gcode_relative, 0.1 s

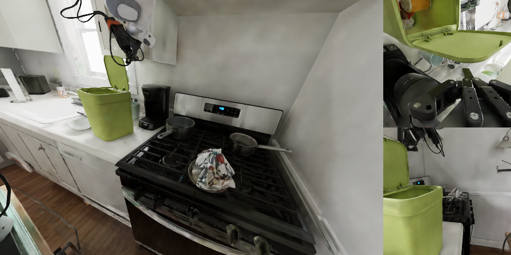R 640 87 452, 18 69 -70, 7 70 71, 1. Camera 139 -589 438, 82 37 -44, 46 -88 10

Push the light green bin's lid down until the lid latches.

G91 G1 X-7.1 Y1.1 Z-1.3 A0.0 B0.0 C0.0 S0.0
